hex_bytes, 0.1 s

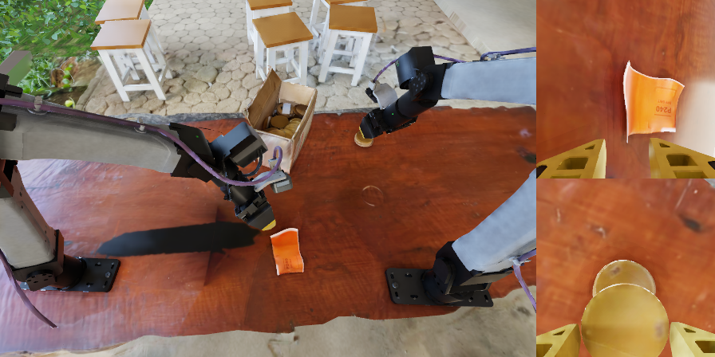R 292 479 481, -13 90 41, 93 -3 36, 50. L -8 491 211, 58 74 -34, 24 -55 -80, 22. Camera 552, -2 84 55, 100 2 0

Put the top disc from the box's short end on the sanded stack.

80881180380580A80781B800800800800800800C3A
